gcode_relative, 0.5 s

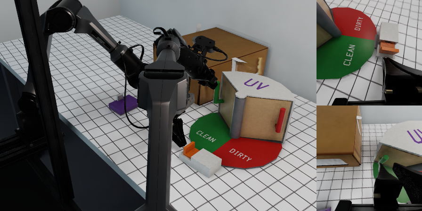R 458 40 146, 68 -7 -73, -8 -100 3, 29. L 291 -29 37, 19 -59 -78, -95 -32 1, 0. Camera -207 -587 626, 51 68 -53, 80 -60 0

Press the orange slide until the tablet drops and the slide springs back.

T1 G91 G1 X0.0 Y0.0 Z0.0 A0.0 B0.0 C0.0 S30.1
T2 G91 G1 X-0.9 Y-7.0 Z2.1 A-0.6 B-0.9 C0.1 S0.0
